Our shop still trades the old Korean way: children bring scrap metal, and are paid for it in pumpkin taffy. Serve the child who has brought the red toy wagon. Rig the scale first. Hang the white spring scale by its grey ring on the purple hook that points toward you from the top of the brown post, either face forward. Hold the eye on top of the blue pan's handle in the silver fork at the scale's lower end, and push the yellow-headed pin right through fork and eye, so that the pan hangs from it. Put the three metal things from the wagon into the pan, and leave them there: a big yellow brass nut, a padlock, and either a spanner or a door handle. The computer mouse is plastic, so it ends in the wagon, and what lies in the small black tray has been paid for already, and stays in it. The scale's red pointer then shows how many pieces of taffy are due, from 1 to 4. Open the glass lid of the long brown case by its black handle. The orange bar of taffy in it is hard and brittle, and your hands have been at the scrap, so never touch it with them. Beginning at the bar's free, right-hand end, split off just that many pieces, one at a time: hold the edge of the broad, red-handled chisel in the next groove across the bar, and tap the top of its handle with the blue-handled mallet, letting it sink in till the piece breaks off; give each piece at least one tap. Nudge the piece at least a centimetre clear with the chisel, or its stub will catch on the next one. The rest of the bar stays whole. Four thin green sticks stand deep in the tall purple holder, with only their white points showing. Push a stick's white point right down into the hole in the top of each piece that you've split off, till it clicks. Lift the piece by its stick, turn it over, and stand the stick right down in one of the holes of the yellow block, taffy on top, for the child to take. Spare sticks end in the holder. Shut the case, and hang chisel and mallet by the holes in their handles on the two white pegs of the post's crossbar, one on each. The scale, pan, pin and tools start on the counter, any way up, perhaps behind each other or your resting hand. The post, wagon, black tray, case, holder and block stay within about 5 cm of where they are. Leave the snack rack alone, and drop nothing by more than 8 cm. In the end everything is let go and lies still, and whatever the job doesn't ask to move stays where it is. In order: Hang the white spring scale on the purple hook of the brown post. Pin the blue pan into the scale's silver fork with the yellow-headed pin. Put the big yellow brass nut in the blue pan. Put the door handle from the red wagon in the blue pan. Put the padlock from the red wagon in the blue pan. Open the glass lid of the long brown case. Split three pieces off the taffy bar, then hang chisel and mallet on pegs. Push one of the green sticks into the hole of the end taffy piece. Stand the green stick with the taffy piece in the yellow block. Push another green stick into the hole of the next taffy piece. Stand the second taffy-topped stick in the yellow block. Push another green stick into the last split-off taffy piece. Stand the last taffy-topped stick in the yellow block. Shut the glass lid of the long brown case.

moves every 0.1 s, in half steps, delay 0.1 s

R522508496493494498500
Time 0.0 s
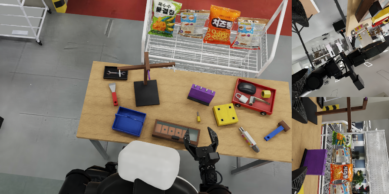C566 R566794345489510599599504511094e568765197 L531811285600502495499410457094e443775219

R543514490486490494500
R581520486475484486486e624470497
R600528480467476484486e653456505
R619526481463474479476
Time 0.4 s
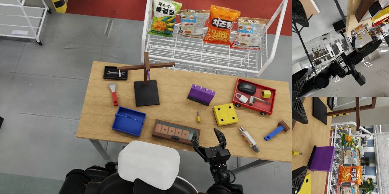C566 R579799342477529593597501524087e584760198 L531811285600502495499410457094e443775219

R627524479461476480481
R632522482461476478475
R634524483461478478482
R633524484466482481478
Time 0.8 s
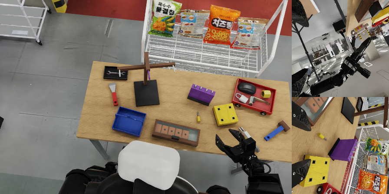C566 R603806337467558574591498542060e609750206 L531811285600502495499410457094e443775219

R630528483468486482485
R623534478469490484490
R618536476473492487500
R597534477479494491500
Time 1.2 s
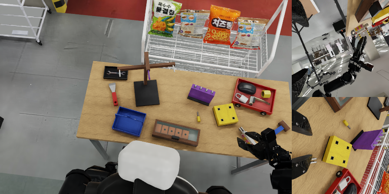C566 R628812333467576556586499552046e624740217 L531811285600502495499410457094e443775219

R580532480483496492500
R552524486490498494500
R537518490493500498500
R517510493
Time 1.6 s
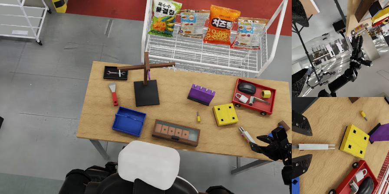C566 R640817330469582549585500553045e629736222 L531811285600502495499410457094e443775219

R506502500
hold
hold
R494516510
R488532518501502502500
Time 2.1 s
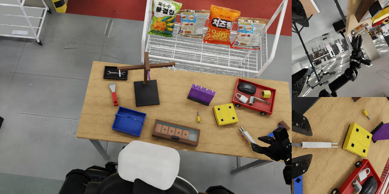C566 R640818330470582548585500553045e629736224 L531811285600502495499410457094e443775219

R483540521
R485540521
R486532518
R490524515
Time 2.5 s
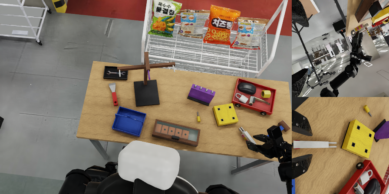C566 R637826334469582549585501553045e630738228 L531811285600502495499410457094e443775219

R494512510500500500460
R499502504500500500460
R501500502500500500464
R500500500500500500482
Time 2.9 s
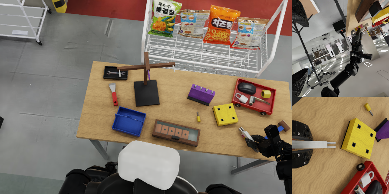C566 R637828335469582549585501553016e630738230 L531811285600502495499410457094e443775219

R500500500500500500485
R500500500500500500485
R500500500500500500485
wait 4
R500480500
R500458500
R490444509510496493490
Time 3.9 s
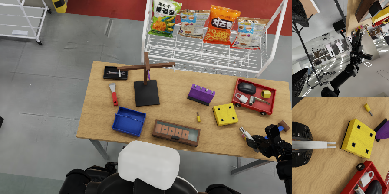C566 R637822336470582549585499553016e629738227 L531811285600502495499410457094e443775219

R481442514519492484490
R462428519529482471490
R447410527541474460490
R431404528542466457490
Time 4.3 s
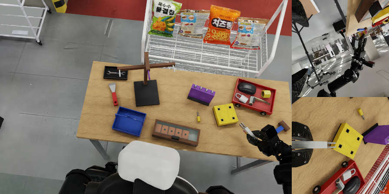C566 R631809340480576562576472559016e627737219 L531811285600502495499410457094e443775219

R428408524540464456490
R426412525539460454490
R425420521535458455490
R424430519531458456490
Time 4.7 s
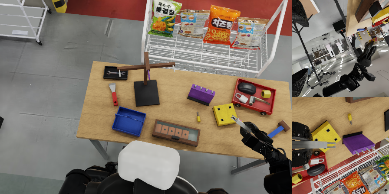C566 R617791345483562577541434563016e623734211 L531811285600502495499410457094e443775219

R424434519531456456490
R419442516530452458490
R421448516528450457490
R421456514526448458490
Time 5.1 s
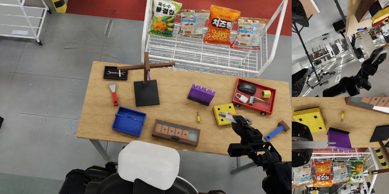C566 R601779349474551582494414551016e625730211 L531811285600502495499410457094e443775219

R417458515524448460490
R419464514525446462490
R417466515525444464490
R419472516523444464490
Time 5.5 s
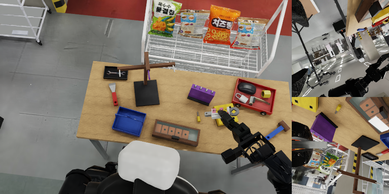C566 R582772351455547576453415524016e631725221 L531811285600502495499410457094e443775219

R417476517523444464490
R417480517524442468490
R415482515525440470490
R416488517525440470490
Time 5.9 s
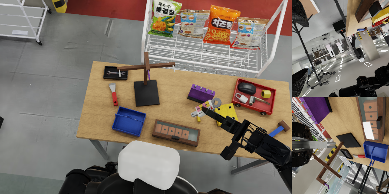C566 R564768354436548560432429484016e636717240 L531811285600502495499410457094e443775219

R411492516525440472490
R412496518527440476490
R412498520527438478490
R413500522528440480490
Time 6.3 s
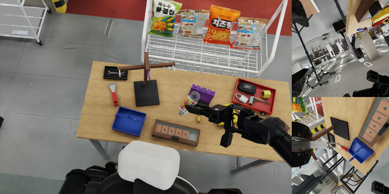C566 R544767357422551536438449440016e635705265 L531811285600502495499410457094e443775219

R413502522528440482490
R411502525531440485490
R412502528534440487490
R414502528532442489490
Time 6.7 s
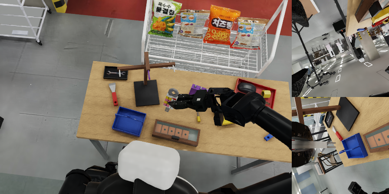C566 R526768361418556511469473409016e624697289 L531811285600502495499410457094e443775219

R415500532533444493490
R432500531530454496490
R445498528524464497490
R461498523518474499490
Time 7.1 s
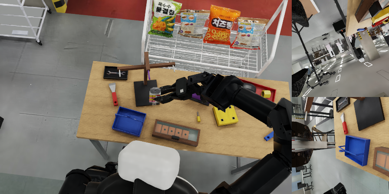C566 R511768366420559494503494400016e611695304 L531811285600502495499410457094e443775219

R469496517513482501490
R486498510506492500490
R495498505
hold
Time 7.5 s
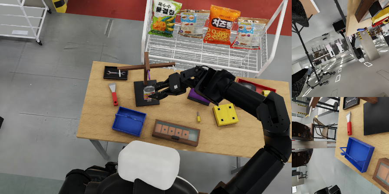C566 R507768368420560491511500401016e606696309 L531811285600502495499410457094e443775219

hold
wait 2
R498498521499498502490
R497500542
R499504556499500502490
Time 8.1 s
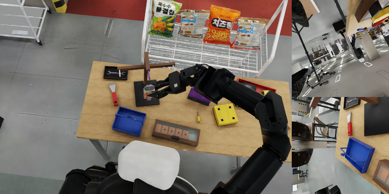C566 R507768372420559489513499401016e603698311 L531811285600502495499410457094e443775219

R501506556
R499510550
R498512544
R496510537
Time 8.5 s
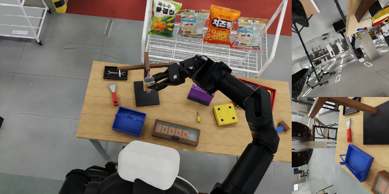C566 R506769382419558489513499401016e596702316 L531811285600502495499410457094e443775219

R496508532
R498510521
R499516511
R501512502
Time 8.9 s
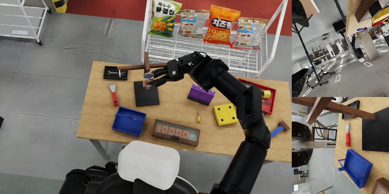C566 R506771386419558489513500401016e592704318 L531811285600502495499410457094e443775219

R499508498
R499506496
R499506496
R499506498
R499506498
R501506498
